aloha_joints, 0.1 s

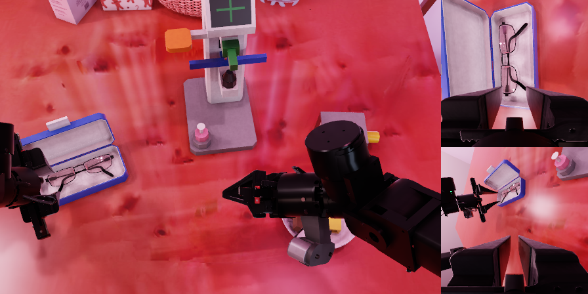R joints 36 77 42 -4 -31 -138, 234 -12 151, 21 82 -53, 29 -57 -77, 11. L joints 2 77 37 -24 6 -108, 293 296 42, 44 -10 -89, -86 -34 -38, 34. Camera 0 0 711, 48 1 -88, 2 -100 0
[0.027, 1.351, 0.645, -0.412, 0.110, -1.889, 0.39, 0.637, 1.340, 0.738, -0.065, -0.543, -2.403, 0.12]

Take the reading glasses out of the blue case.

[0.040, 1.386, 0.674, -0.395, 0.164, -1.919, 0.39, 0.637, 1.340, 0.738, -0.065, -0.543, -2.403, 0.11]
